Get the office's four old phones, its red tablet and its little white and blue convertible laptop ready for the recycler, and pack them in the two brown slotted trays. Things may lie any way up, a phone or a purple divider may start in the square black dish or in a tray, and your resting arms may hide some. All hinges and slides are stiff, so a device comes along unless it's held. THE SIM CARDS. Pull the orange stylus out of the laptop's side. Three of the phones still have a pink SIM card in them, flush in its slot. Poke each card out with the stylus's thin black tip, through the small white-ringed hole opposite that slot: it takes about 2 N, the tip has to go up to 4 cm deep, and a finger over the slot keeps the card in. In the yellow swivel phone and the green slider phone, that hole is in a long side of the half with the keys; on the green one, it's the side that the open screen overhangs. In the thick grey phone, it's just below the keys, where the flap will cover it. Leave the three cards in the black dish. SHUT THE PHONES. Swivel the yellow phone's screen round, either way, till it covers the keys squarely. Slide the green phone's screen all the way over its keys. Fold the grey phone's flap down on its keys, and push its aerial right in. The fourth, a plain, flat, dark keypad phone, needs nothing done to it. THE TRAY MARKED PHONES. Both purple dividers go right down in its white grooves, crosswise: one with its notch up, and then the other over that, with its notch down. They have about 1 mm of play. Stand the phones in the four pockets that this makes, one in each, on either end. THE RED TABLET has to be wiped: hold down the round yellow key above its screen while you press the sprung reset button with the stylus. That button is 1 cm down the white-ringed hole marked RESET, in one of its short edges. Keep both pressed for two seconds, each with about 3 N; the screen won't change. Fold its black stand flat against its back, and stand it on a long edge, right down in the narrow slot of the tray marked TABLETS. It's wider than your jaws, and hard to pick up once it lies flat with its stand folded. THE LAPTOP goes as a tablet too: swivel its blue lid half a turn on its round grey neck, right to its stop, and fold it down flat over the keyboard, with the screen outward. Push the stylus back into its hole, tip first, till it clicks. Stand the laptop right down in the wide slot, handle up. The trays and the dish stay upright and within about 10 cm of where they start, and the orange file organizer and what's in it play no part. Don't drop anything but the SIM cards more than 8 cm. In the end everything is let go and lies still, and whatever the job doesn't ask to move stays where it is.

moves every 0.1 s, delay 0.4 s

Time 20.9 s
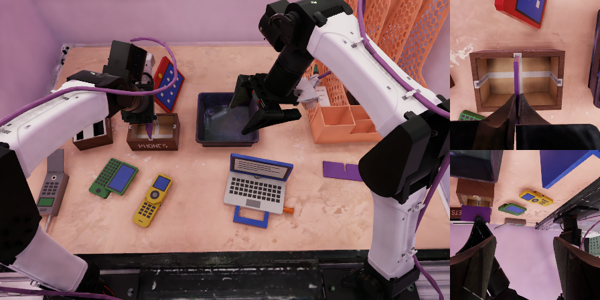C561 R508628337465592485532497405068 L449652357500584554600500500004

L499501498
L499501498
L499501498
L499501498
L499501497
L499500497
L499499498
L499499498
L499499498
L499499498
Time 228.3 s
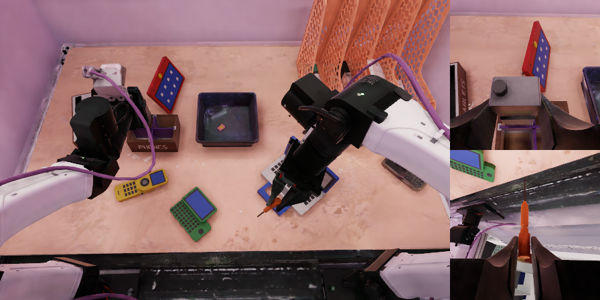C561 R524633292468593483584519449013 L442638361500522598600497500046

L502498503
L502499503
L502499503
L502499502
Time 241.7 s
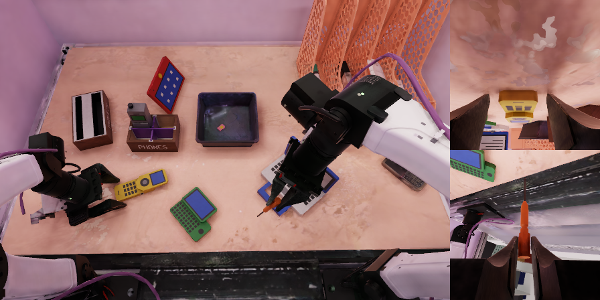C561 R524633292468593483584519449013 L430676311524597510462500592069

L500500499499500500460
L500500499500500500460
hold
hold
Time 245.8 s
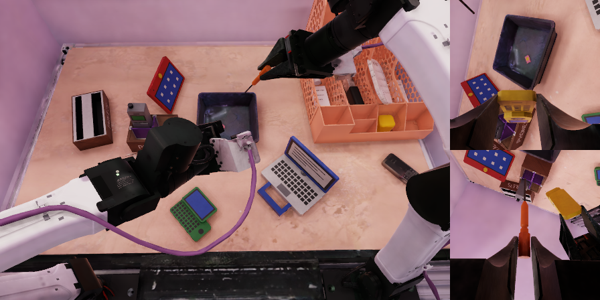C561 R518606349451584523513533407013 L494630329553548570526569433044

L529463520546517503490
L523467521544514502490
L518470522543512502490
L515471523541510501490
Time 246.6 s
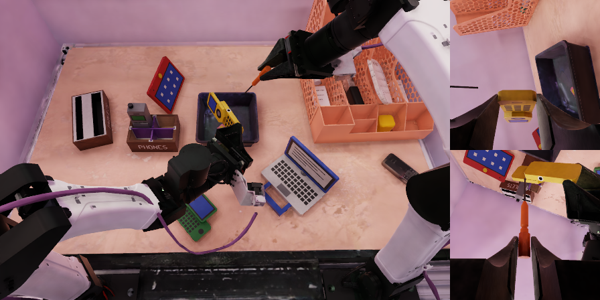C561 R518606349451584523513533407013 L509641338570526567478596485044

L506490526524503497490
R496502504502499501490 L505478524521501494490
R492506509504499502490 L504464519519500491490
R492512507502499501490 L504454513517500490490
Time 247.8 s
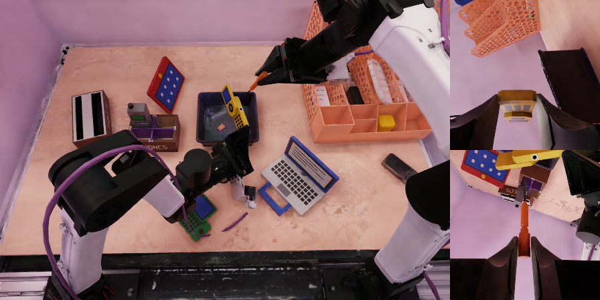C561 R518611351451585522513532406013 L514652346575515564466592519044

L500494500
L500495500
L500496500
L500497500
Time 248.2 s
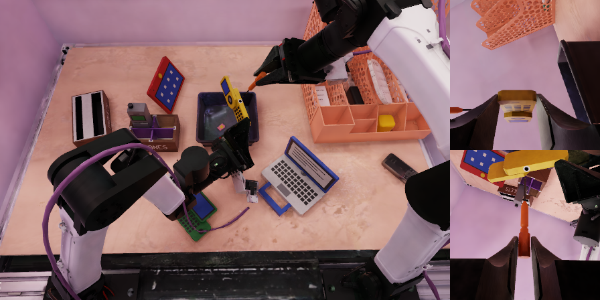C561 R517611350451584522514532406013 L513647348575508565469592524044

hold
hold
L500503500
L500503500
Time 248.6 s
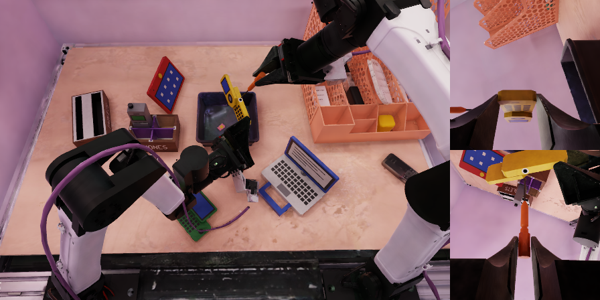C561 R517611350451584522514532406013 L514646348575506565470592525044

L500503500
L500503500
L500503500
L500503500
L500503500
L500503500
L500503500
L500503500
L500502500
L500502500
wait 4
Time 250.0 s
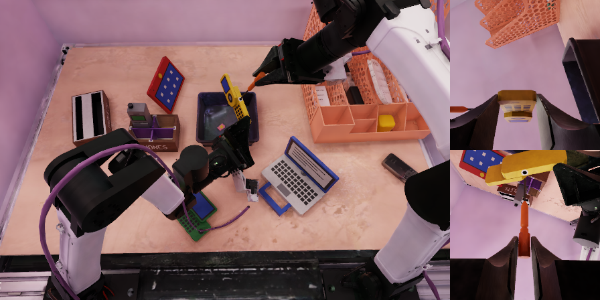C561 R517611350451584522514532406013 L514645348575506565470592525044

hold
R501501502501500501490
R501503505501500502490
R502506505
R502510503499499501490
R503513501
R503511500
R504511500
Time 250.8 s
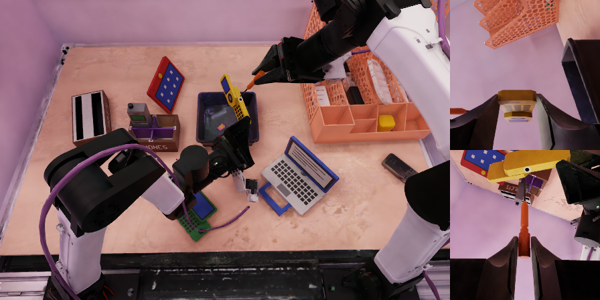C561 R516610351450583522514533407013 L514646348575507565470592525044

R504509500
R504509500
R504509500
R504509500
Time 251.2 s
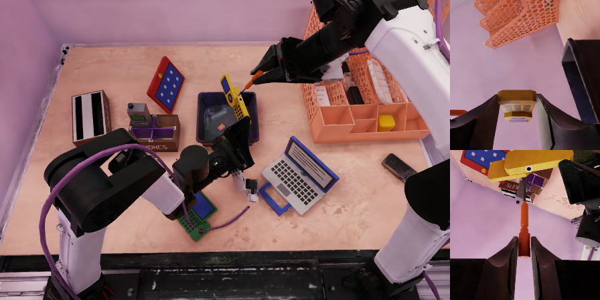C561 R515611351448583522514534407013 L514646348575507565470592525044

R504508500
R502504500
hold
hold
hold
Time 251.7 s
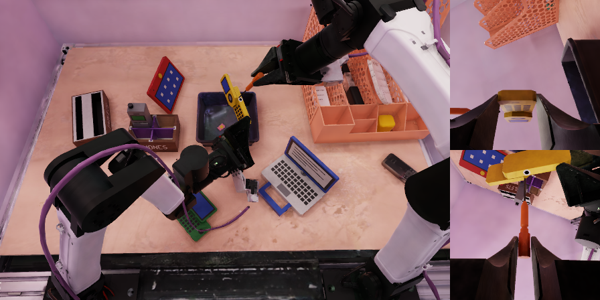C561 R516613351449583521514532406013 L514646348575507565470592525044

R499501499
R498501498
R498501498
R498499498
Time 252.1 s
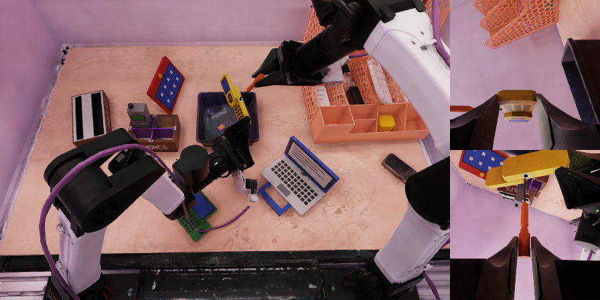C561 R516613351449583521514532406013 L514646348575507565470592525044

R498498499
R499497499
R499497499
R499497499
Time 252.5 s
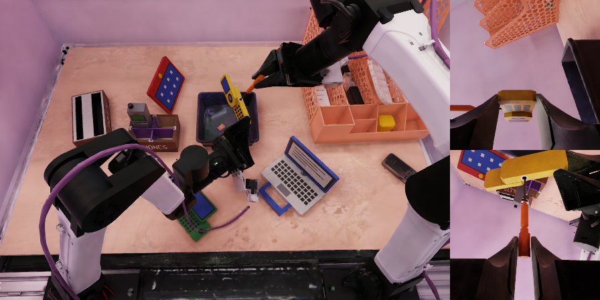C561 R516614351449584520514532406013 L514646348575507565470592525044

R499497499
R500497499
R501497500
R500497500
R500498500
R500497499
R500498500
R501498500
R500498500
R500498500
R501498500
R500498500
R500498500
R500498500
R501498500
R501498500
R500498500
R500498500
R501498500
R499501501
R498503502500501499490
R498504502
R498504502
R497503501
R497503501
R497503501
R497503500
R498503500
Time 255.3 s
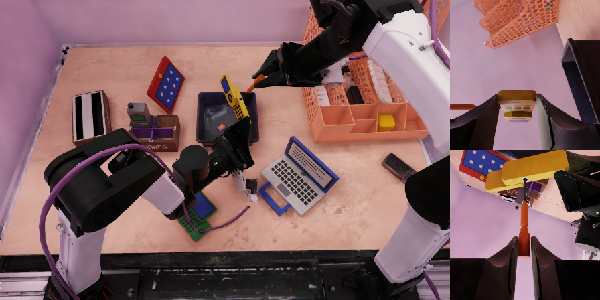C561 R517615352450584521513531406013 L514646348575507565470592525044

R499503501
R499503501
R499503501
R499503501
R499502501
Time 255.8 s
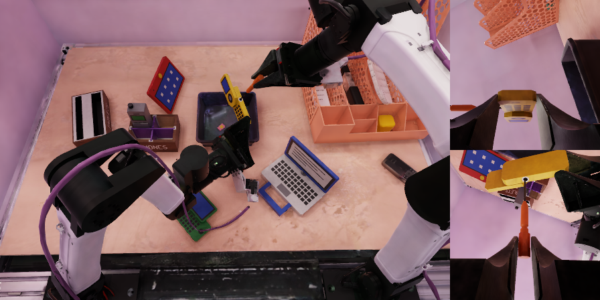C561 R516615352450584521513532406013 L514646348575507565470592525044

hold
hold
hold
R499503503501500500490
R497504505
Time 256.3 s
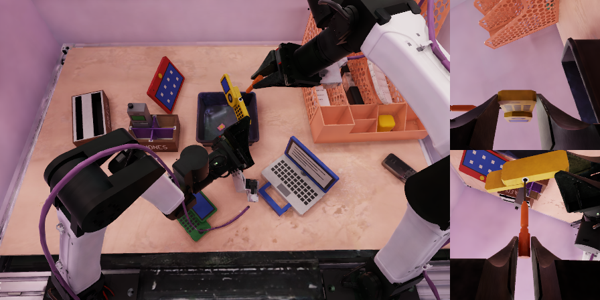C561 R516615352450584521514532406013 L513646348575507565470592525044

R497504505
R497505505
R497508506
R497509506
R496510506
R496511507
R496511507
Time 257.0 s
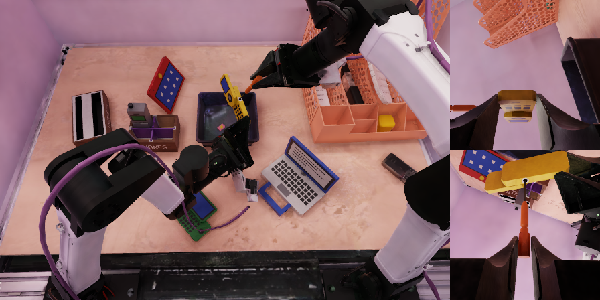C561 R516615352450584522514532406013 L513646348575507566470592525044

R496512507
R496513507
R496513507
R496513506
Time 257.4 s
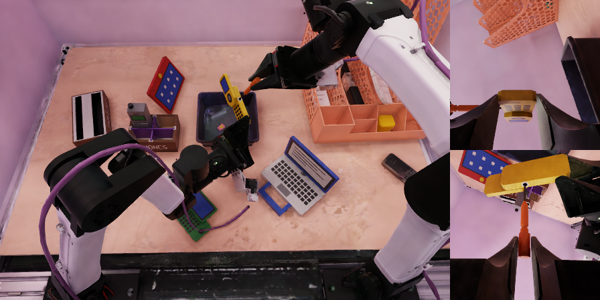C561 R515617352450584522514533406013 L513646348575507566470592525044

R497514505
R497514505499500500490
R497512504 L501498499
R498508503 L501498499
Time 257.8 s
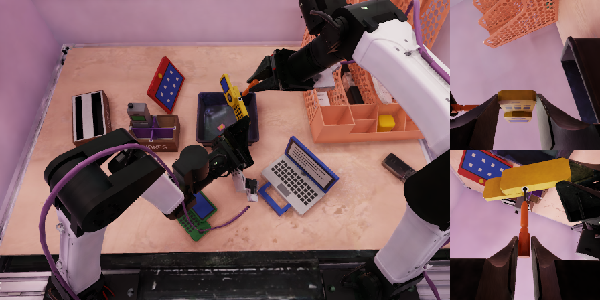C561 R514619353450584522514533407013 L513646348575507566470592525044

R498507503 L501498499
R498507503
R498507503
R499506502
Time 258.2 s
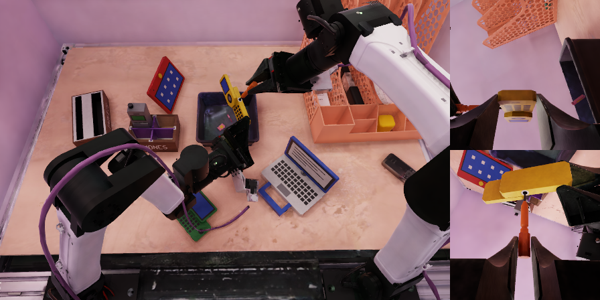C561 R514621353450584522514533407013 L513646348575507566470592524044

R499505502
R500502500
hold
hold
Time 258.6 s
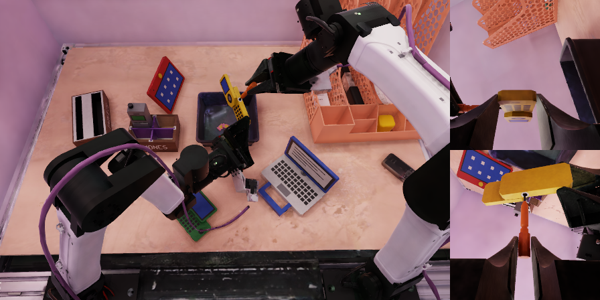C561 R513622354450584522514533407013 L513646348575507565470592524044

hold
R504495496498500500490
R508490493498500499490
R510485491
R511480489
R511475488
R511473487498499500490
R512472485 L499502501
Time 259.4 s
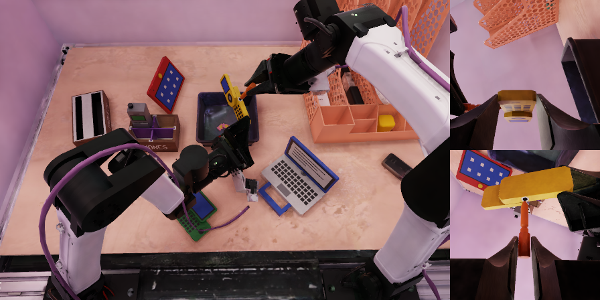C561 R513623354450584521514532406013 L513646348575507565470592525044

R513471485 L499502501
R512471487 L499502501
R512469490501499501490
R510475491 L500502500
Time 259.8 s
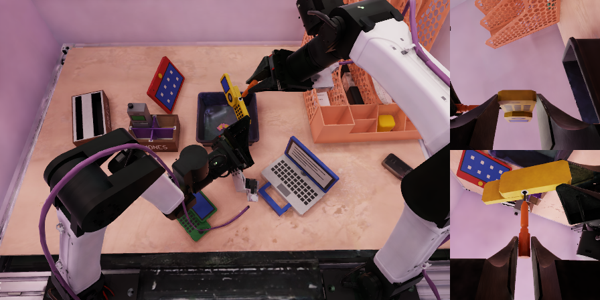C561 R514619353451584521514531406013 L513645348576506565471592526044

R508483493 L500502500
R507489492 L500502500
R507489492 L499502500
R507489492 L499502500
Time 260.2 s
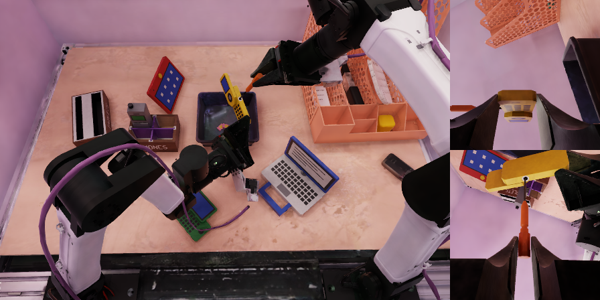C561 R516613352450584521513531406013 L513645348575506565471592526044

R507489493 L499502500
R506490494
R504492495
R502495495
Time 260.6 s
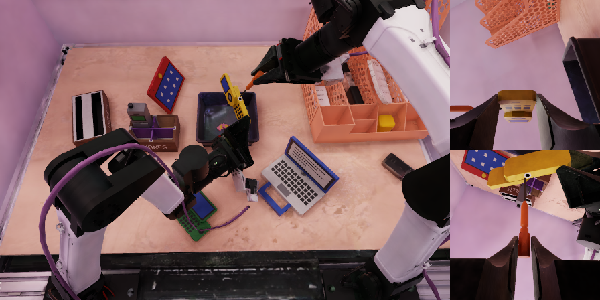C561 R516612352450584521513532406013 L513645348575506565471592526044

R501495496
R500495498
R500495499
R500496500
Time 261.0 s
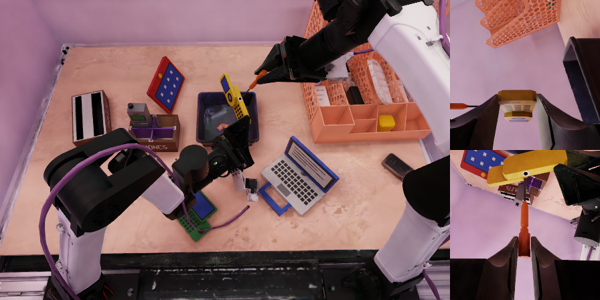C561 R517611351450584520514531406013 L513645348575506565471592526044

R500498500
hold
hold
hold
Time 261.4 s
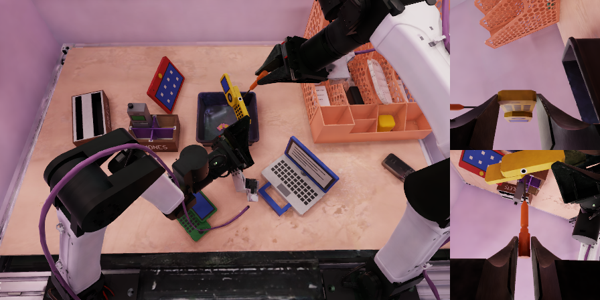C561 R518610350450584520514531406013 L513645348575506565470592525044

R499501502
R499501501
hold
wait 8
R500502503511489507490 L490494491502500498490
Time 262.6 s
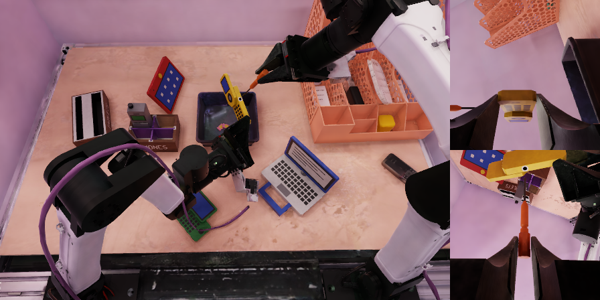C561 R518609350450584521514532406013 L513646348575506565470592525044

R498502506524479515490 L480488483503501497490
R503507507540466524490 L476494474499503497490
R507504511554457530490 L478492471496506495490
R513512513553459530490 L493481477490510490490
R516522513548464527490 L504476482484513487490
R515527508534473521490 L515450486479519480490
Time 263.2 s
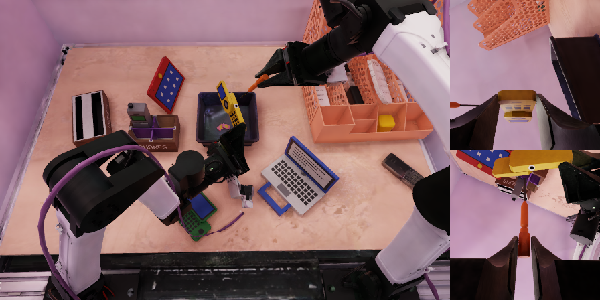C561 R518613350442579522519539410013 L510650344575512565467592522044

R512533506522479516490 L519433485475524476490
R506525503513485510490 L521419486473529473490
R501515500508490507490 L523411487473533471490
R499506498505493505490 L521432490474532477490
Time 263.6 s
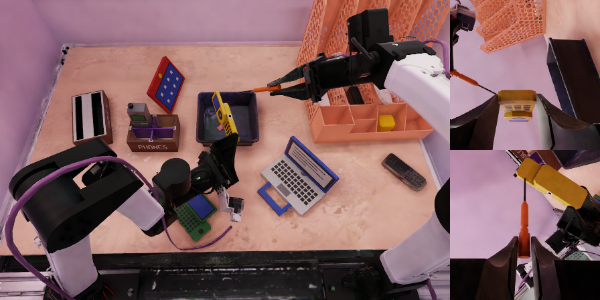C561 R525620353418551526527574439013 L507646336581512557475596515044

R499504498503495504490 L518455493476531483490
R500507498501496503490 L514479493480526490490
R500508498500497502490 L512489493485523494490
R500508499 L509503500488516497490
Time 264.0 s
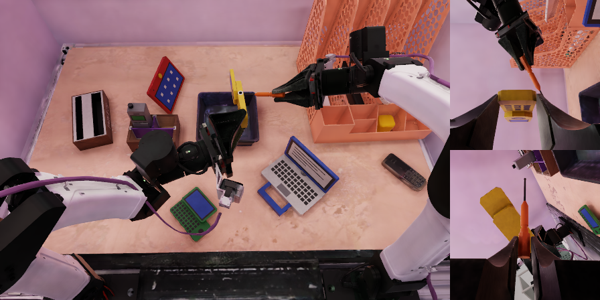C561 R527626354411540521526584452013 L511619333593494535506600500044

R501509499 L507509508490510499490
R501506500 L504507510494505499490
R501503500 L501502510497502499490
L500495508
